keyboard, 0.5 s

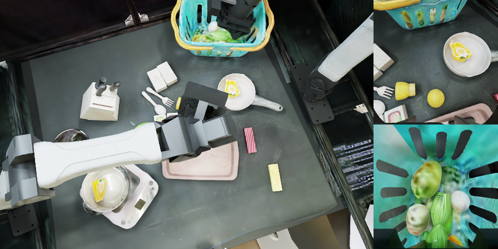R 154 663 446, -34 94 -1, 2 1 100, 32. L 34 650 153, 21 75 63, 95 0 -31, 60. Camera 723, 0 97 22, 100 0 0

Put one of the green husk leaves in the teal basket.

R> f4 w1 x10 L> x1
